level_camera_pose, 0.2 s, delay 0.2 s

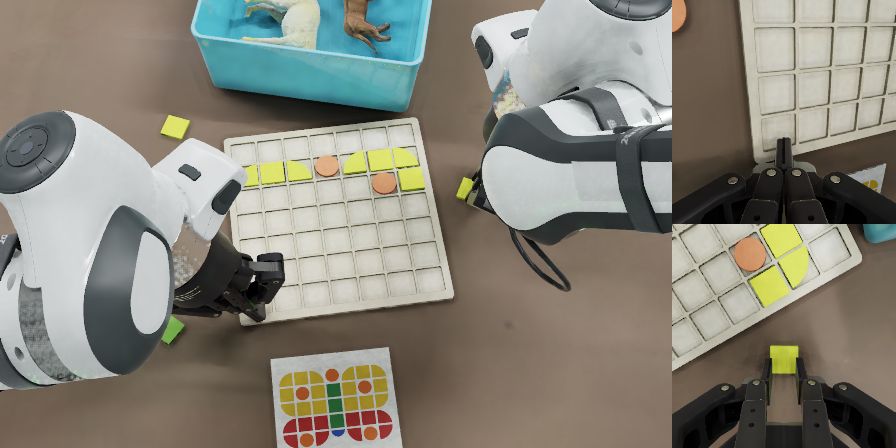R 153 844 476, -17 98 7, 37 0 93, 23. L -78 841 339, 36 93 5, 93 -37 9, 0. Camera 860, 0 89 46, 100 0 0
R538711369483598507537500593023 L481710335536593505593463509000

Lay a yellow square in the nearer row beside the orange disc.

R537706369483598506543502590000 L481713333537593504592463510000
